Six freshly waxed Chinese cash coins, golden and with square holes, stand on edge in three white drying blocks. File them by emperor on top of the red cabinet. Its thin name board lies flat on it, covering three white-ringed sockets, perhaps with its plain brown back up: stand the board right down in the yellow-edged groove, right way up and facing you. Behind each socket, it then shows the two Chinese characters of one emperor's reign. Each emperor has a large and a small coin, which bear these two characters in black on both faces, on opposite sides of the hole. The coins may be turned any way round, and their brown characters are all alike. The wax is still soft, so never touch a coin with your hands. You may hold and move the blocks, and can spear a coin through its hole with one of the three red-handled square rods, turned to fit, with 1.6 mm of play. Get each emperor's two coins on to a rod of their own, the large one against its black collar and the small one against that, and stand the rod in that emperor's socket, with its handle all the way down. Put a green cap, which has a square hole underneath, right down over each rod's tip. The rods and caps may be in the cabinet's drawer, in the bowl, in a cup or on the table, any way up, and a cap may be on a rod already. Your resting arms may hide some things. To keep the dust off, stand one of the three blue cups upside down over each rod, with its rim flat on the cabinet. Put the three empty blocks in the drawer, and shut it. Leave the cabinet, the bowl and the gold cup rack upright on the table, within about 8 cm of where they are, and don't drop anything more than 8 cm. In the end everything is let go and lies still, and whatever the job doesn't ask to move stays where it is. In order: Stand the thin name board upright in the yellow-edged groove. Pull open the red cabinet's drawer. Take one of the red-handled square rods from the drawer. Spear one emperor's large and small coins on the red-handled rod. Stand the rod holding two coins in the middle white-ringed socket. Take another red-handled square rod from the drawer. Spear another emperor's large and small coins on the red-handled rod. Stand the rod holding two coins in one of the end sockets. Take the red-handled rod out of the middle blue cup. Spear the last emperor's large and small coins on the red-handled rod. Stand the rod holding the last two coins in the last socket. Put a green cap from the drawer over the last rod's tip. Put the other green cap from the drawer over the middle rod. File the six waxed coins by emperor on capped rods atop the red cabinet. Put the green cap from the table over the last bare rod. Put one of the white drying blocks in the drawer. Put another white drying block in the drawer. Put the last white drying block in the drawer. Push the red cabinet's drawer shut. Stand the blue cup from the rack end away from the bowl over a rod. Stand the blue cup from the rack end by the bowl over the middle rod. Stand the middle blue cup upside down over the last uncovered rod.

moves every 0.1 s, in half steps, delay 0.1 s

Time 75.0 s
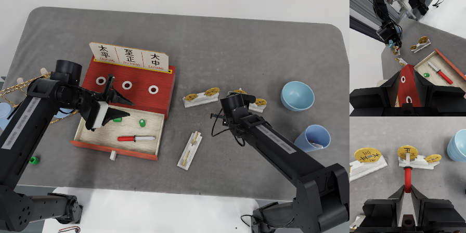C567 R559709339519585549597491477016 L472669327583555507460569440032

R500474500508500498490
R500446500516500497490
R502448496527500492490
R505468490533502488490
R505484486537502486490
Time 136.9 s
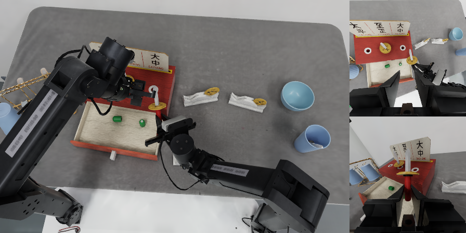C567 R490688331452527584587525542016 L476654331525590534595484474035

R462474492525508510490 L505536520
R480476497518506507490 L503522516
R490478499516506507490 L499510510
R488482499514508505490 L498504508
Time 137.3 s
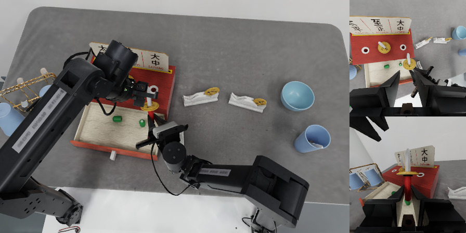C567 R483686330453514587587522543016 L477658332525591534595484474035

R484484495514506505490 L496506506
R486486497512504505490 L496504506
R490488497510504505490 L496504506
R490488497510504505490 L498504504
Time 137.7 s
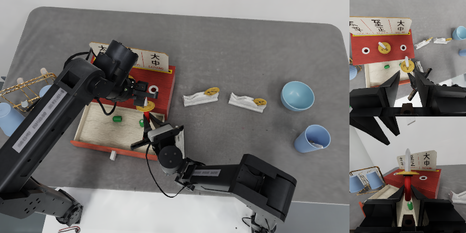C567 R480684329454508588587521544016 L477658333524591534595485474035

R490488495510504505490
R492490496510504505490
R496494498506504502490
R502496500
